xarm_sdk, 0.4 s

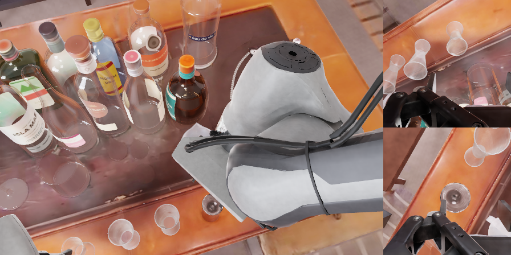R 305 -85 110, -14 29 -95, 87 49 2, 66. L 273 207 190, 26 -14 -96, 48 88 0, 87. Camera 153 -3 761, 40 -12 -91, -29 -96 0
right.set_servo_cartesian([304.8, -85.0, 110.5, 178.6, -18.6, 119.7])
right.set_gripper_position(639)
left.set_servo_cartesian([273.2, 207.4, 190.0, 179.9, 16.9, 151.1])
left.set_gripper_position(847)

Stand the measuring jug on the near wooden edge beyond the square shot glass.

right.set_servo_cartesian([340.1, -92.1, 132.8, 180.0, -0.5, 126.4])
right.set_gripper_position(746)
left.set_servo_cartesian([272.9, 207.7, 189.9, 179.8, 16.9, 151.1])
left.set_gripper_position(850)
